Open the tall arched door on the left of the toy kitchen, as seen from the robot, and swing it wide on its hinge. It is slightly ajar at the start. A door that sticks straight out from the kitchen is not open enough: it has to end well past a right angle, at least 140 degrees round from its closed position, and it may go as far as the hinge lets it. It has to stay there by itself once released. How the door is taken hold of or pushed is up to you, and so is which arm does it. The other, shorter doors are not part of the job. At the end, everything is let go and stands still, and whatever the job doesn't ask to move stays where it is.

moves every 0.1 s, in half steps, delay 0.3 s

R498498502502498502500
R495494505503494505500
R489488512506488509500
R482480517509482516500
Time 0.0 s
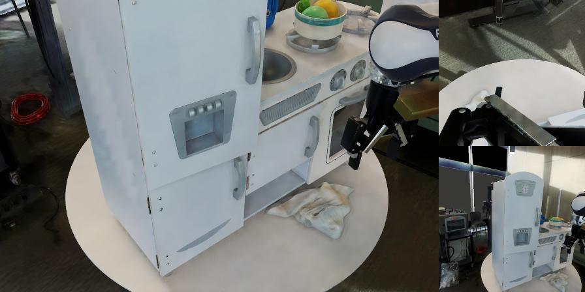C540 R575644402495599485409490459088e627548307

R475470523514476523500
R466460526516470532500
R461450529519466537500
R459446528521462539500
R459444528523462539500
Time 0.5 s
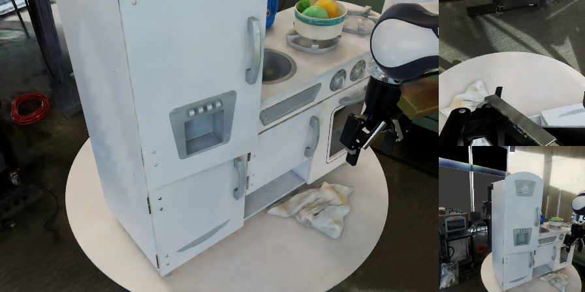C540 R573643404493599488413488453088e627548307

R459446528523460539500
R459446530523460539500
R457446530523460539500
R457446532523460539500
R457444532523460539500
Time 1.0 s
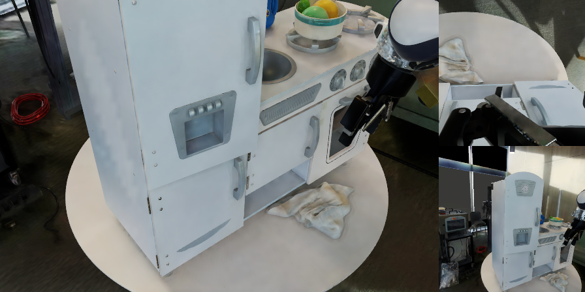C540 R566635411472596497431478431088e632549305

R458444534523460539500
R458442536525460540500
R457442538525460540500
R457444538525460538500
R457446540523460537500
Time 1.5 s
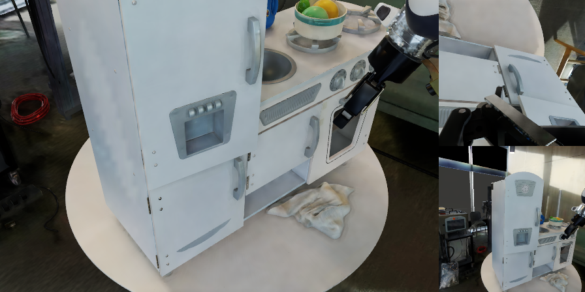C540 R559628417451587500456475414088e636550308

R456448544523460537500
R456450546523460535500
R456450544523458535500
R457450542522458533500
R459448543522460533500
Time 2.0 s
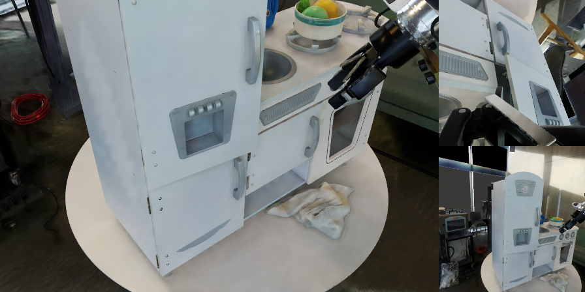C540 R552619423432573498483481403088e640550314

R463454541521464529500
R468458538519470526500
R475468532514476519500
R479474524511482515500
R486480518508488510500
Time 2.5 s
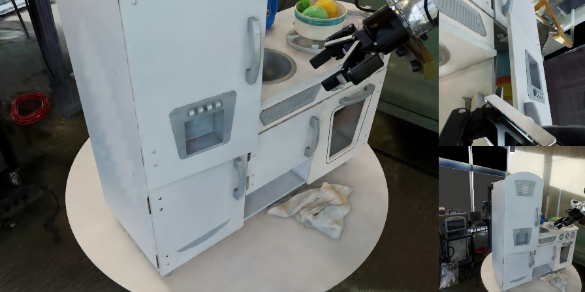C540 R546611428420559489508493401088e636550323

R489484512505492507500
R494486509503494505500
R494486507501496504500
R497486505
R495486505
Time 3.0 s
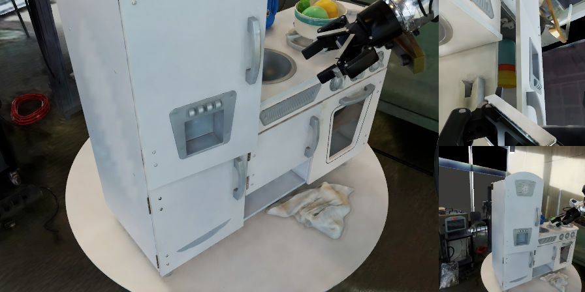C540 R544609431417555486517499401088e632549327

R497490505
R497494504
hold
hold
hold
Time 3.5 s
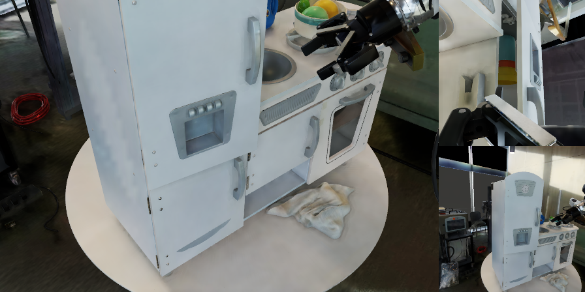C540 R543608432417553485518500402088e631549328

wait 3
R494500499
R487500495
R469500490
R452500484
R431502480
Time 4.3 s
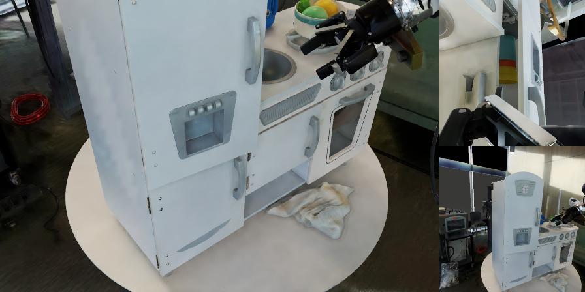C540 R543607432417553484518500402088e631549329

R415506477
R411508478
R414510480498506498500
R427510485498506498500
R439508490498506498500
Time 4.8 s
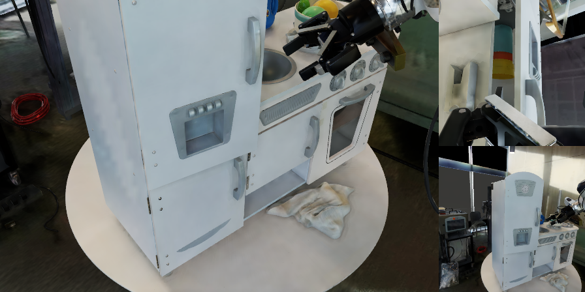C540 R533606428416552483521501402088e629549329

R454506495496508497500
R464504499496508497500
R484502491496508497500
R497500483498508498500
R512498460498508498500
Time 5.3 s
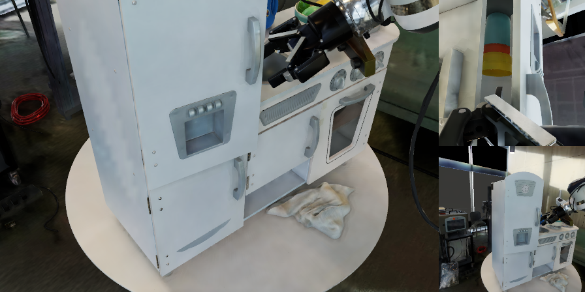C540 R520608425417552482522501402088e625549330

R528500434498508498500
R535498409499510496500
R542496392499512496500
R542494386501512496500
R539496381501514494500
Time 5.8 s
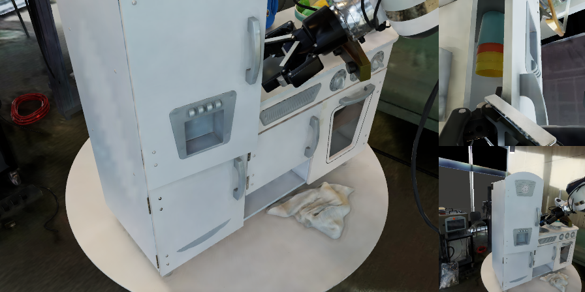C540 R518608421417553483521500402088e627549328

R535498381503514495500
R533500380504516493500
R528502404503514495500
R523504407504514493500
R519506408504516493500
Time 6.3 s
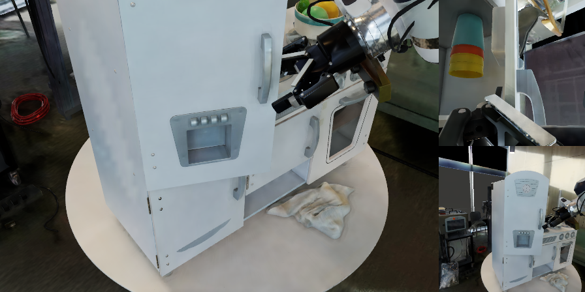C540 R521607404417554486516499401088e642551316

R514508401506516491500
R514510419506516491500
R508508420506516491500
R502508421506518491500
R495510413506518491500
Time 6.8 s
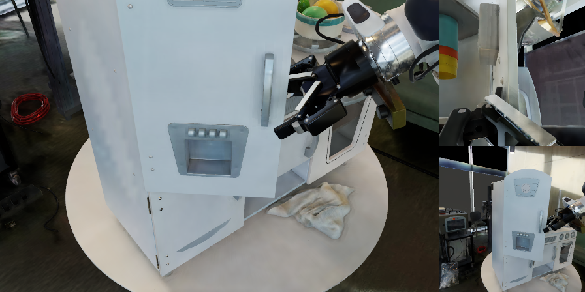C540 R521607387418555489512498401088e652556305

R500510431507516493500
R493510433507518493500
R487508436506518493500
R476508428506520493500
R481506443505518495500
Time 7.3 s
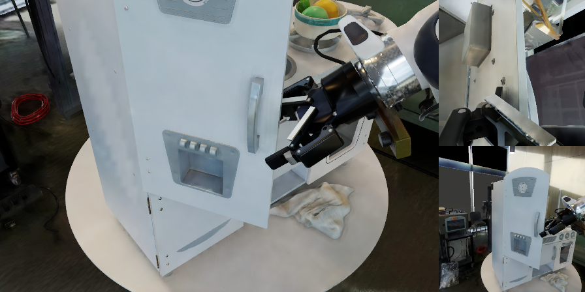C540 R517607371419558493507498400088e656560297

R472506445505518497500
R464506448504518499500
R453506441505520497500
R461506453503516496500
R452508457503516496500
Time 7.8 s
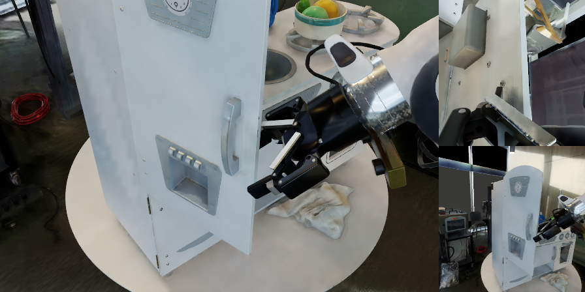C540 R511607359421562498501498400088e657561292

R440504463502516498500
R426502462502518498500
R435500470502516498500e444478486
R427500477503516496500e431474488
R420498484503516496500
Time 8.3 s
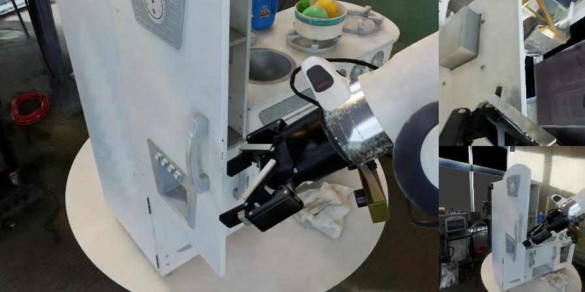C540 R502608347423564503496499400088e653560289

R409498486503518496500
R424500493503516496500
R419500498505516497500
R414500503505516497500
R403498503505516497500
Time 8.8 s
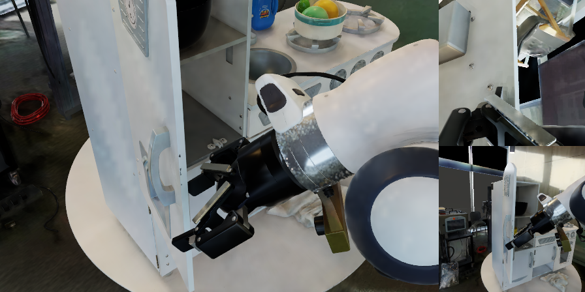C540 R490608340424565506491498400088e644557289

R418498504505514497500
R412498509505514497500
R407496514505514497500
R397496516505516497500
R418496514504512499500
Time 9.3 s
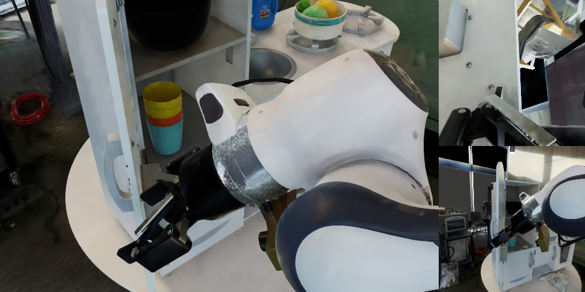C540 R475608336427568510484498401088e629553289

R415496517502512500500
R410496520502512500500
R416496520502512500500
R414496523502510500500
R411496527502510500500
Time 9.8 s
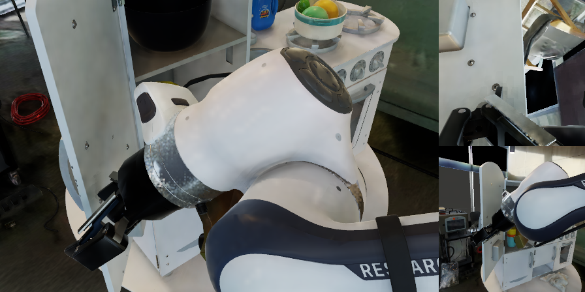C540 R461608337430570515478499402088e614551292

R417496526502510500500
R423496525500508500500
R441494519500506500500
R456496514
R482488500
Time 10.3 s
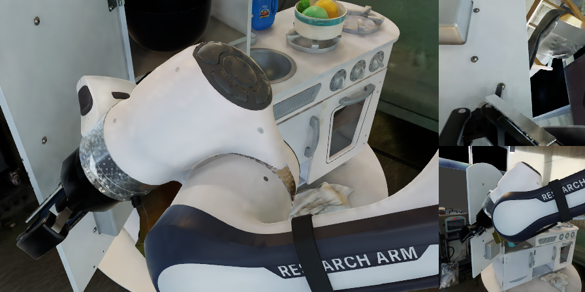C540 R447608342432571519472500404088e602550299

R502482490
R520466480
R536454473505504497500
R543446470505504497500
R547444471507504497500
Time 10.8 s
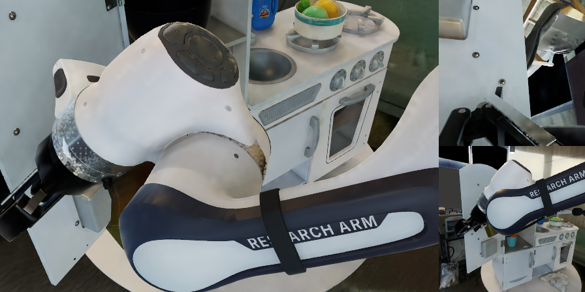C540 R441605345432571519471498404088e597550304

R546448473511504498500
R545454479511504498500
R542464482511504498500
R537472487509502498500
R532484492509502498500e526506464
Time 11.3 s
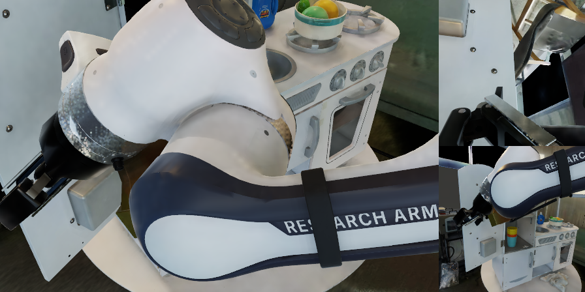C540 R446596340432571518471496404088e603550299

R526492495509502498500
R521500498509502498500
R516508499509502498500
R516510501509502498500
R516512501509502498500
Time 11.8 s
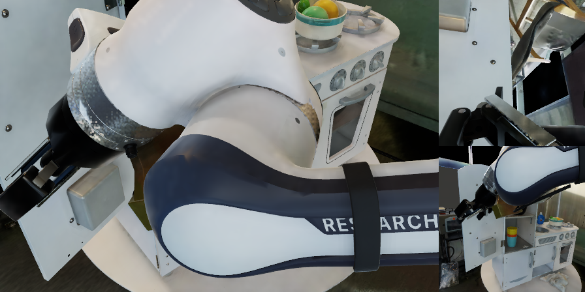C540 R450589338432571518471496405088e607550295

R516510501509502498500
R514508501507502497500
R510504500507502497500
R506502501
hold
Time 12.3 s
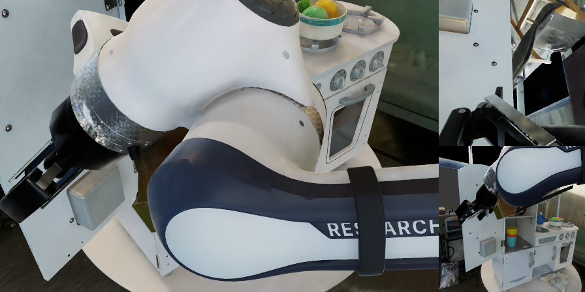C540 R451590338432571519470497405088e608551294

hold
R497500504
R497500504
R495500503
R495500503
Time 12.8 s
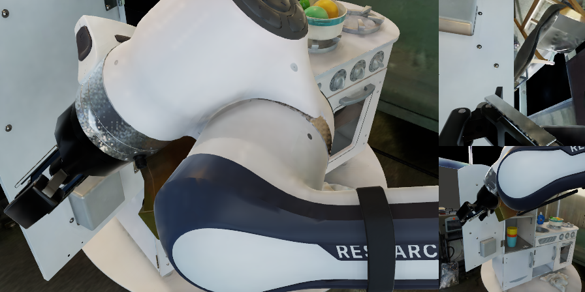C540 R453590337433571522470501405088e609551291

R496498501
R494498499
R495498497
R495498497
R495498497
R495498497
R496500497
hold
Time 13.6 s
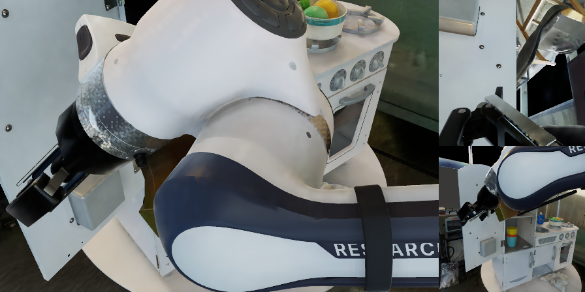C540 R453591338433571522469501405088e609551291

hold
hold
hold
hold
hold
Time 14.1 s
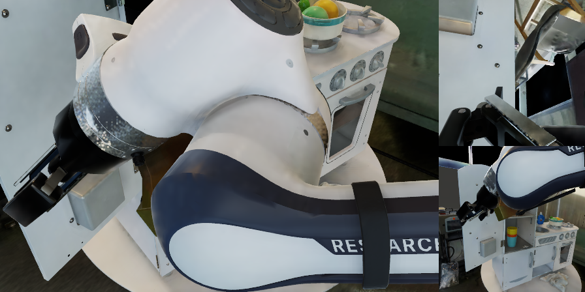C540 R452590338433571522470501405088e608551292

hold
hold
hold
hold
hold
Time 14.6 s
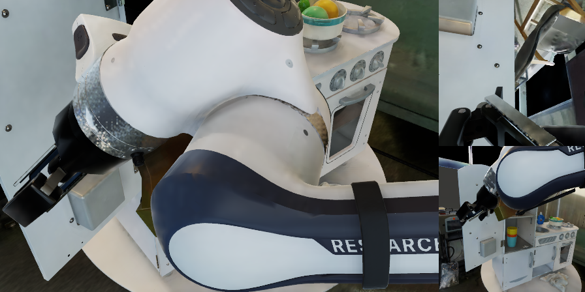C540 R452591338433571521470500405088e608551292

done
